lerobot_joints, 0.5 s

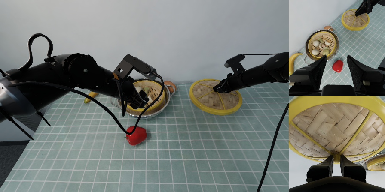R joints -7 100 -69 36 36 -60, 441 -270 147, 52 30 -80, -49 87 1, 13. L joints -32 82 -71 -15 46 24, 321 64 250, 45 -43 -78, -74 -67 -6, 59. Camera 28 27 548, 69 5 -72, -1 -100 -7
{"right_j1.pos": -7.5, "right_j2.pos": 100.4, "right_j3.pos": -69.0, "right_j4.pos": 36.1, "right_j5.pos": 36.2, "right_j6.pos": -60.2, "right_grip.pos": 14, "left_j1.pos": -31.9, "left_j2.pos": 82.4, "left_j3.pos": -71.5, "left_j4.pos": -14.7, "left_j5.pos": 45.6, "left_j6.pos": 24.5, "left_grip.pos": 59}

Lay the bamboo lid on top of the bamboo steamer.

{"right_j1.pos": 15.1, "right_j2.pos": 107.9, "right_j3.pos": -90.3, "right_j4.pos": 21.7, "right_j5.pos": 42.4, "right_j6.pos": -36.3, "right_grip.pos": 0, "left_j1.pos": -31.9, "left_j2.pos": 82.4, "left_j3.pos": -71.5, "left_j4.pos": -14.7, "left_j5.pos": 45.6, "left_j6.pos": 24.5, "left_grip.pos": 60}
